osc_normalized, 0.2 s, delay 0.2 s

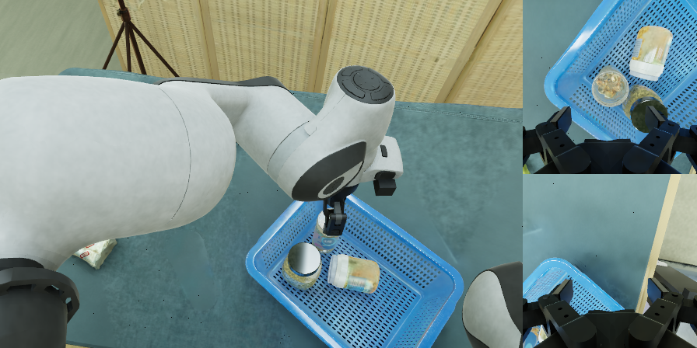R 275 -386 188, 0 0 -100, -98 -20 0, 85. L 450 -113 175, 0 0 -100, -99 -15 0, 85. Camera 100 -41 857, 51 7 -86, 14 -99 0

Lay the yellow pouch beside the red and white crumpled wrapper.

[0.000, 0.000, 0.000, 0.000, 0.000, 0.000, -0.99, 0.230, 0.272, -0.056, -0.007, 0.007, 0.189, -0.99]
